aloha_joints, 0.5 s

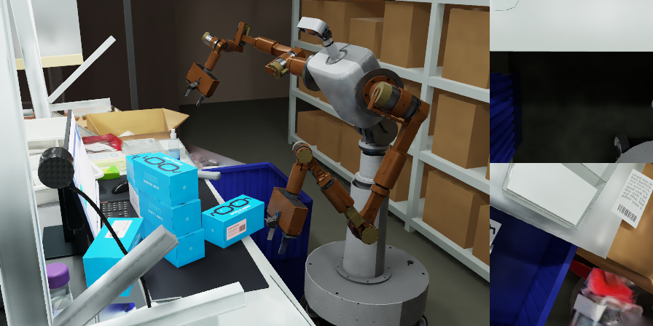R joints 101 5 -48 -120 76 96 19, 415 -605 749, 42 -25 -87, 38 -82 42, 84. L joints 30 83 -91 -117 -7 125 -19, 434 450 534, 29 -1 -96, -1 -100 1, 84. Camera 979 1677 1279, -32 -88 -34, -94 34 0
[0.518, 1.449, -1.594, -2.045, -0.114, 2.181, -0.326, 0.99, 1.764, 0.083, -0.830, -2.087, 1.322, 1.675, 0.330, 1.00]

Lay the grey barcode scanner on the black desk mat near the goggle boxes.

[0.518, 1.449, -1.594, -2.045, -0.114, 2.181, -0.326, 0.99, 1.741, 0.298, -0.874, -2.096, 1.491, 1.600, 0.394, 1.00]
